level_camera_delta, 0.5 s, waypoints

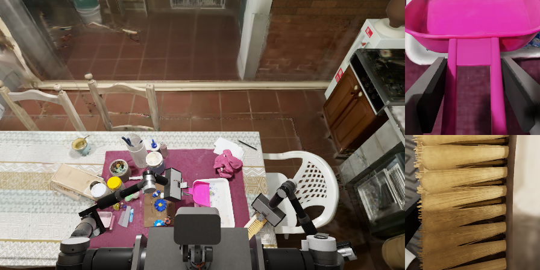R 307 1302 339, -18 97 -15, -70 -2 71, 66. L -75 1234 473, 57 82 6, 3 5 -100, 32. Camera 1349, 0 83 56, 100 0 0

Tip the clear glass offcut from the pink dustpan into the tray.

R500500499499500500516 L492506529501492487490
